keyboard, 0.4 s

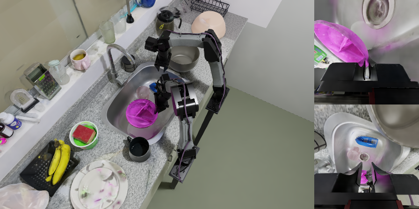R 30 962 824, 3 97 25, 97 4 -26, 30. L -4 1076 586, -44 90 -2, 89 43 13, 6. Camera 1223, 0 86 51, 100 0 0

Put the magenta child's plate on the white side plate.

L> a21 r46 s24 k5 e5 j4 x6
